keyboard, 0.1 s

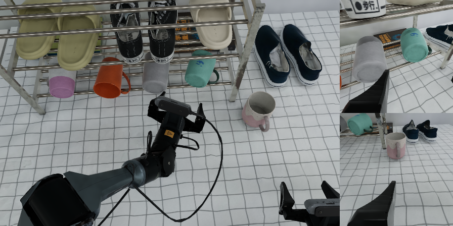R 326 715 169, -3 39 92, 100 1 3, 100. L 27 689 398, 27 31 91, 95 9 -31, 100. Camera 837, -1 88 47, 100 1 0

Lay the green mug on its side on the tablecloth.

L> d5 f4 w7 q1
